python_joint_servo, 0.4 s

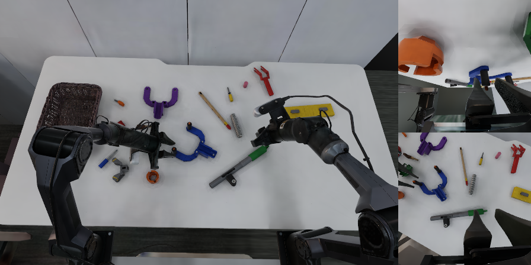R joints 12 84 -51 6 36 -19, 324 -217 168, 36 19 -91, 46 -89 0, 39. L joints -11 121 -52 -79 44 -34, 312 89 43, 3 -70 -71, 100 4 1, 39. Camera -9 15 903, 41 -3 -91, -1 -100 3
right.servo_j([0.216, 1.465, -0.882, 0.101, 0.625, -0.336])
right.gripper.move(0.039)
left.servo_j([-0.196, 2.106, -0.910, -1.376, 0.766, -0.599])
left.gripper.move(0.039)

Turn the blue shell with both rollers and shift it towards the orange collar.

right.servo_j([0.397, 1.616, -0.915, 0.076, 0.566, -0.353])
right.gripper.move(0.048)
left.servo_j([-0.128, 2.036, -0.888, -1.278, 0.807, -0.665])
